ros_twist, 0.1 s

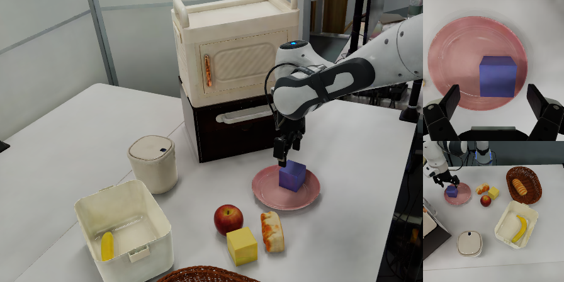R 541 -182 105, 0 0 -100, -2 -100 0, 89. Camera 156 702 832, 49 -66 -56, -83 -55 -8

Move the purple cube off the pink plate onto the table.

twist: {linear: {x: -0.022, y: -0.022, z: -0.053}, angular: {x: 0.00, y: 0.00, z: 0.00}}
gripper: {position: 0.089}
